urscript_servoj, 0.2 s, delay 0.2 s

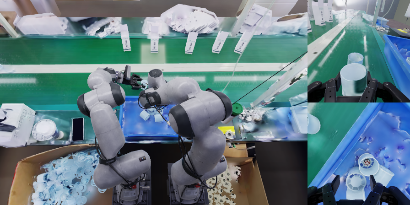R joints 15 12 6 -137 -2 148 76, 461 14 102, -2 -1 -100, -80 -60 2, 68. L joints 21 56 -10 -85 -57 103 131, 650 91 73, -2 -92 -39, -99 -3 12, 55. Camera -107 46 1220, 46 -2 -89, -2 -100 1
servoj([0.2643, 0.2104, 0.1088, -2.3935, -0.0395, 2.5793, 1.3266]) # right
rq_move(60) # right
servoj([0.3709, 0.9811, -0.1738, -1.4814, -0.9901, 1.7960, 2.2883]) # left
rq_move(97) # left

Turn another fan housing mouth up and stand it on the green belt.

servoj([0.3000, 0.2022, 0.1091, -2.4407, -0.0441, 2.6397, 1.4560]) # right
rq_move(62) # right
servoj([0.4201, 1.0701, -0.2191, -1.4005, -1.0268, 1.7326, 2.3866]) # left
rq_move(212) # left
